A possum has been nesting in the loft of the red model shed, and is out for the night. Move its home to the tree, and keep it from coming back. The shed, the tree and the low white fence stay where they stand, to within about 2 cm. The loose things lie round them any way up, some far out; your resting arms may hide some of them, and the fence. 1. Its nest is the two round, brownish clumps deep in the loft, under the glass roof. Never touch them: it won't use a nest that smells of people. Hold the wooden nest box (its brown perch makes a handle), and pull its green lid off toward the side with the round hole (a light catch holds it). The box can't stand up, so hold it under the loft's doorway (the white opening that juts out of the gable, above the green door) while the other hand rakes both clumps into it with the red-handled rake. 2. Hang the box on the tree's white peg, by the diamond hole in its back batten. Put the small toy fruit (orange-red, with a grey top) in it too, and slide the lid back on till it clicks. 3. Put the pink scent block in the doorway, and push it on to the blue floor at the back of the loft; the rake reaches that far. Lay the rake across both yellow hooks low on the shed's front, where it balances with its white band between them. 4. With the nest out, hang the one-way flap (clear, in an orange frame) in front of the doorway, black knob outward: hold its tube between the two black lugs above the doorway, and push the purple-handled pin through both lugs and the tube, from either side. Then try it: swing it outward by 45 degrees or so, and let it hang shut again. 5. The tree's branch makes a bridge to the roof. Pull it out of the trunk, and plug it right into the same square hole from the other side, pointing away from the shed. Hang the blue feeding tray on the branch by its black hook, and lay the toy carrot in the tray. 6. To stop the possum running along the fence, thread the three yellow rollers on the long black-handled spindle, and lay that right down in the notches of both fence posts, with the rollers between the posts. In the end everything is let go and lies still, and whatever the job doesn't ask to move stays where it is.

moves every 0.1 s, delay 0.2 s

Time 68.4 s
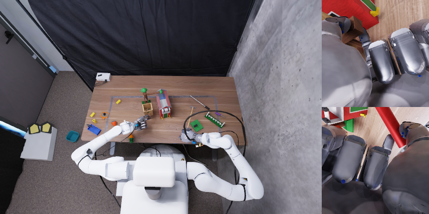C563 R542805344512585551594507466013e617754254 L472828393591507540497599488013e374768299

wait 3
L500501501
L499501502
L498501504
L498501507501500500490
L499500508
L499501507
L499501506
L498501507
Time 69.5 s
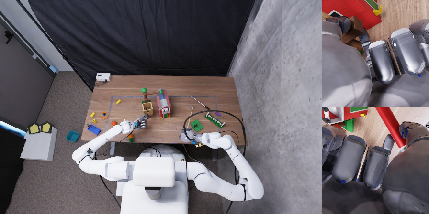C563 R542805344512585551594507466013e617754254 L471828395591507540497599489013e374768299

L498502508
L498502508
L499501505
L499501505
L499502507
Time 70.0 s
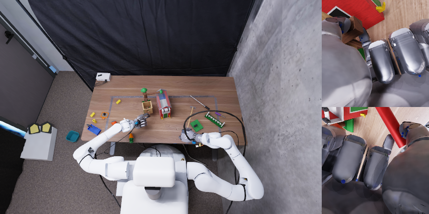C563 R542805344512585551594507466013e617754254 L471829398591507540497599489013e375769301

L499502506
L499502505e500496505
L499503504e500496505
L498502503
L498501501
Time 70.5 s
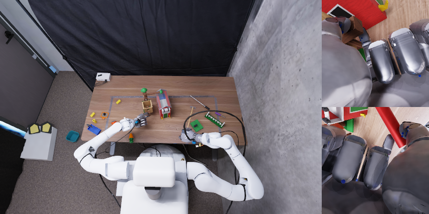C563 R542805344512585551594507466013e617754254 L471830400592507540497599489013e376770302

hold
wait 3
L499501501500499500504
hold
hold
hold
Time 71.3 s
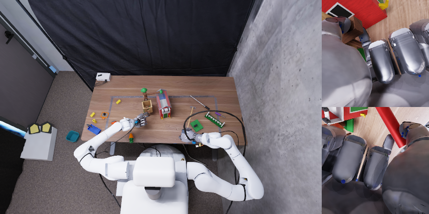C563 R542805344512585551594507466013e617754254 L470830401591507540497599489013e376769303

hold
L500500501500500501514
L500500501500500501509
hold
hold
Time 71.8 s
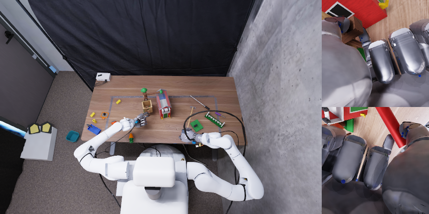C563 R542805344512585551594507466013e617754254 L470830401591507540497599489017e376769303

hold
hold
L501500499500500500515
L500500499500500500515
L500500499500500500507
hold
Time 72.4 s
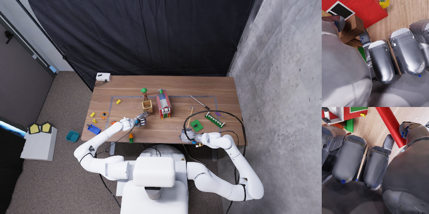C563 R542805344512585551594507466013e617754254 L470830401591507540497599489028e376769303

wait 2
L497499496
L494497492
L487493485501501499512
L482491480501502499512
L476489489504504502510
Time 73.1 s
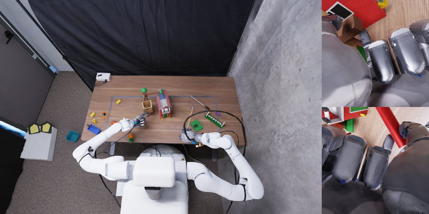C563 R542805344512585551594507466013e617754254 L469829399591507540497599490035e374767301

L474486500507507504505
L473483512510510505500
L472483520512511506500
L479487518509507504500e500499499
L479487518509507503500e500502498
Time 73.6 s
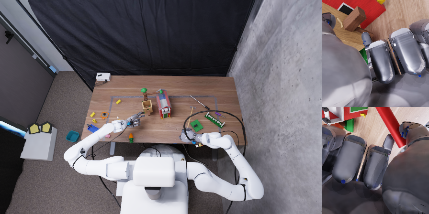C563 R542805344512585551594507466013e617754254 L458822397596507528493600502046e369755296

L478486518512510504500
L473487519514511505500
L474487516514511505500
L475491512514510505500
L477492510516509504500e500505493
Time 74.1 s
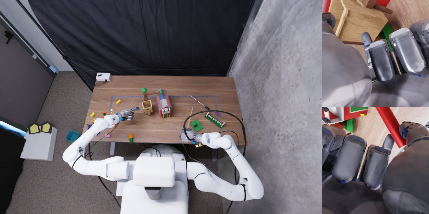C563 R542805344512585551594507466013e617754254 L448816406599510512487596526046e368754296

L479498504516509504500e500508490
L480503499515508503500
L481505497515508504500
L480505497515508505500
L481506496515508505500e503516493
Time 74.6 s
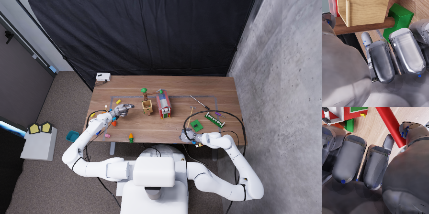C563 R542805344512585551594507466013e617754254 L437812409599517498487582555046e368755293

L481507496515508505500e505520493
L482506495514508505500
L481506496514508507500
L483505496514508507500
L486505496511506506500e506517499
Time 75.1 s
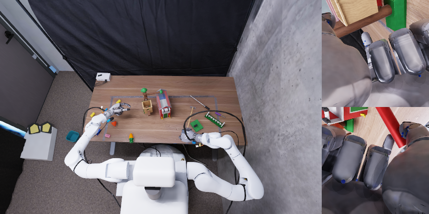C563 R542805344512585551594507466013e617754254 L429814407595529488491562578046e369761291

L489503498509505504500e506516499
L493500500505502501500
L494501500504501502505
L494501498505503504505
L493502498506503504500
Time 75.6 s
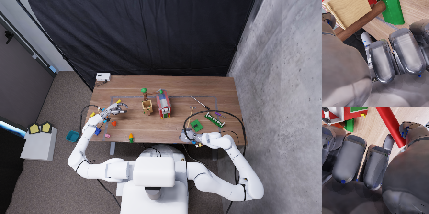C563 R542805344512585551594507466013e617754254 L424816405591539484494548588048e372767291

L493502499506503504500e505511501
L494503498505503503500e505511501
L495499500503501501500
L497500501
hold
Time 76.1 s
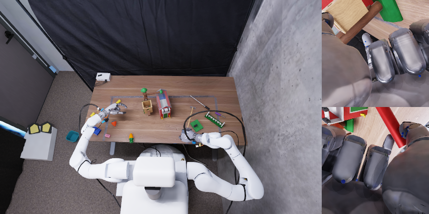C563 R542805344512585551594507466013e617754254 L421817404587547483496539592051e373769291

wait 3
L494502497506504504500
L488504495511507509500
L484504496512508511500
L484503495512508512500
L484503496512507513500
